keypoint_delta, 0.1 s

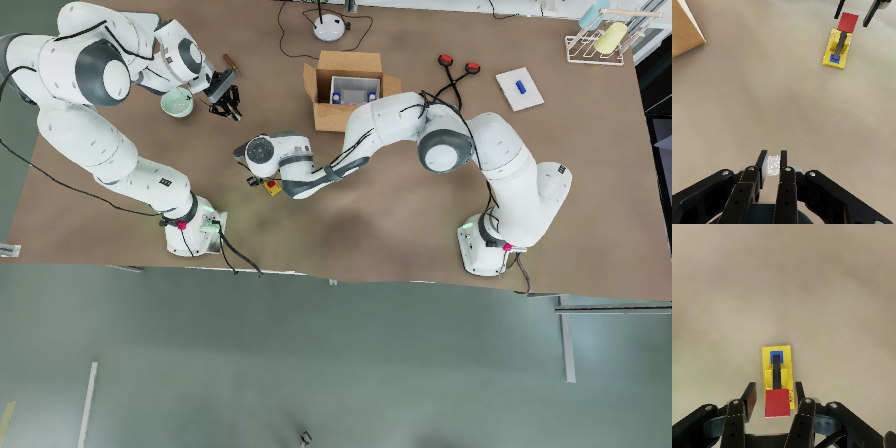R -236 1128 471, -14 97 20, 81 0 58, 46. L -360 1108 708, 36 89 -27, -57 -2 -82, 17. Camera 1201, 1 97 26, 100 -1 0

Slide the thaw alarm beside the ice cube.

R496504502498501493503501502 L504514494513500518493498490
